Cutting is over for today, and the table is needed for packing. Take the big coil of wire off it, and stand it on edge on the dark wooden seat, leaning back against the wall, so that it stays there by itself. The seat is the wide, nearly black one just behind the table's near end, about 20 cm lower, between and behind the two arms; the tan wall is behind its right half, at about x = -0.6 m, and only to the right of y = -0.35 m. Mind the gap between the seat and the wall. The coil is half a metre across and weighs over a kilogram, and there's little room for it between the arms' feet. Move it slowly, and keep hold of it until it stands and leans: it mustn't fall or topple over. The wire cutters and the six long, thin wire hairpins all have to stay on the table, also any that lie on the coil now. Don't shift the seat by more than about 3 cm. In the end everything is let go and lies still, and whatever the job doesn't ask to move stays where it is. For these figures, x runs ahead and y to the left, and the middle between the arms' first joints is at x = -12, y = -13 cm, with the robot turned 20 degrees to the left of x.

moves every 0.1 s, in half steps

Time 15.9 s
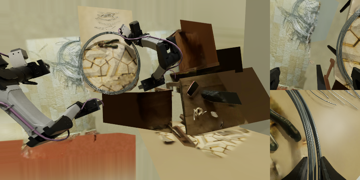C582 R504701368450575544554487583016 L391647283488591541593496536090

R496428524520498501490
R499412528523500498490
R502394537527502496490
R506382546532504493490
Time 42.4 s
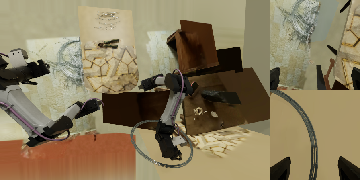C582 R587646156566525429500405467060 L391647283488591540593496536090

hold
hold
hold
hold
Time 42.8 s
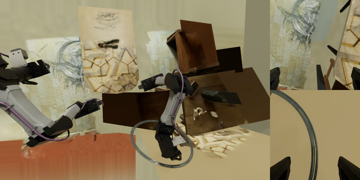C582 R587646156566525429500405467060 L391647283488591540593496536090

done
